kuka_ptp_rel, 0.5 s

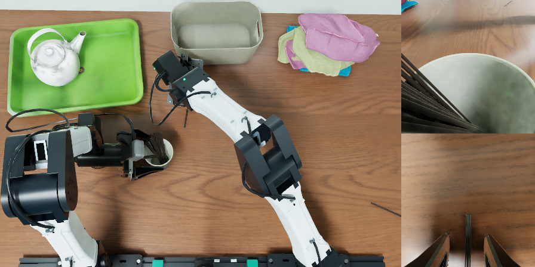R joints 38 143 116 -45 16 42, 468 41 14, 41 -5 -91, -14 -99 -1, 25. L joints 6 114 48 -37 76 103, 274 118 63, 6 -97 -23, -100 -6 0, 66. Camera 44 39 904, 33 -3 -94, -1 -100 3

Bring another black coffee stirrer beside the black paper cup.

R: PTP_REL {A1 -0.04, A2 0.11, A3 0.25, A4 -0.07, A5 0.06, A6 -0.18}
R: GRIP(0.0)
L: GRIP(65.5)
